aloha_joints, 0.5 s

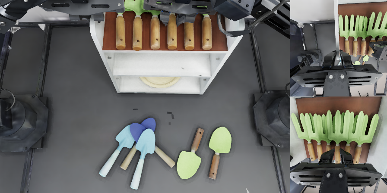R joints -17 16 -41 -12 105 71, 172 -55 350, 24 10 -97, -3 -99 -11, 20. L joints 13 8 -40 22 116 -64, 152 119 396, 34 1 -94, -3 -100 -3, 11. Camera -160 3 791, 31 2 -95, -1 -100 -2
[0.220, 0.146, -0.693, 0.378, 2.018, -1.122, 0.18, -0.299, 0.276, -0.715, -0.209, 1.840, 1.234, 0.32]

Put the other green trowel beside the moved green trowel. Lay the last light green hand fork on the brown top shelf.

[0.220, 0.146, -0.693, 0.378, 2.018, -1.122, 0.00, -0.299, 0.285, -0.719, -0.209, 1.844, 1.235, 0.00]
